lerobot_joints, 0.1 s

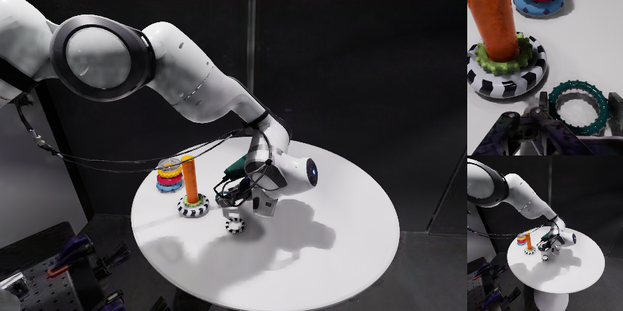R joints -8 59 -9 -82 56 100 32, 609 17 27, -15 80 -58, 98 20 1, 65. Camera 195 -488 541, 59 65 -48, 74 -68 -1
{"j1.pos": -8.4, "j2.pos": 59.4, "j3.pos": -9.2, "j4.pos": -82.4, "j5.pos": 56.1, "j6.pos": 99.5, "j7.pos": 31.8, "grip.pos": 73}

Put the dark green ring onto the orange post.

{"j1.pos": -7.6, "j2.pos": 48.4, "j3.pos": -10.6, "j4.pos": -89.6, "j5.pos": 54.8, "j6.pos": 96.5, "j7.pos": 35.1, "grip.pos": 55}
